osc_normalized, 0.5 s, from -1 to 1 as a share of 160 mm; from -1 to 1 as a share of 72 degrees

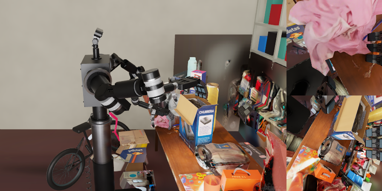R 518 -232 475, 3 8 -100, -98 18 -2, 114, tips -112 -40 144, -161 -173 131, -136 -196 131, -109 -214 123. L 459 291 28, -23 -2 -97, 96 18 -23, 114, tips -110 44 143, -159 172 129, -133 193 126, -108 213 115. Base. Camera 93 -1651 1027, 11 93 -34, 99 -12 0

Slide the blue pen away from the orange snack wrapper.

[0.000, 0.000, 0.000, 0.000, 0.000, 0.000, -1.00, 0.000, 0.000, 0.000, 0.000, 0.000, 0.000, 0.000, 0.000, 0.000, 0.000, 0.000, 0.000, -0.091, -0.142, -0.004, 0.002, -0.003, 0.087, -0.99, 0.000, 0.000, 0.000, 0.000, 0.000, 0.000, -0.004, 0.004, -0.006, -0.003, 0.003, -0.006, 0.000, 0.000, 0.000]
